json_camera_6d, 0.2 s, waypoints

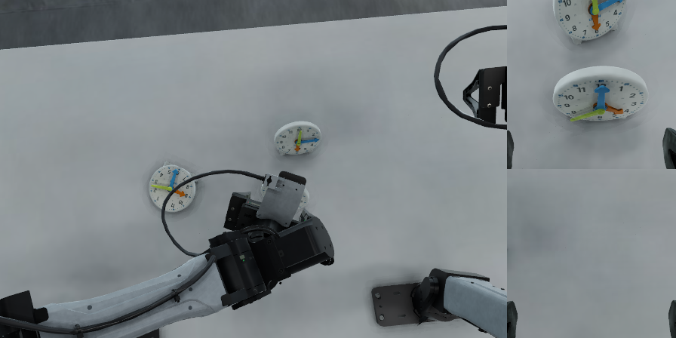R 343 -106 552, -5 -20 98, 99 -10 3, 98. L 38 65 707, 17 -39 91, 95 29 -6, 97. Camera 802, 0 -28 -96
{"right": {"position": [0.343, -0.106, 0.552], "rotation": [-0.094, -0.974, -0.206, 0.994, -0.102, 0.026], "gripper": 0.098}, "left": {"position": [0.038, 0.065, 0.707], "rotation": [0.243, -0.874, -0.421, 0.955, 0.293, -0.055], "gripper": 0.097}}

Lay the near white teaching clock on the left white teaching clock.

{"right": {"position": [0.342, -0.106, 0.551], "rotation": [-0.094, -0.974, -0.206, 0.994, -0.102, 0.026], "gripper": 0.098}, "left": {"position": [0.045, 0.059, 0.703], "rotation": [0.229, -0.869, -0.440, 0.957, 0.283, -0.061], "gripper": 0.098}}
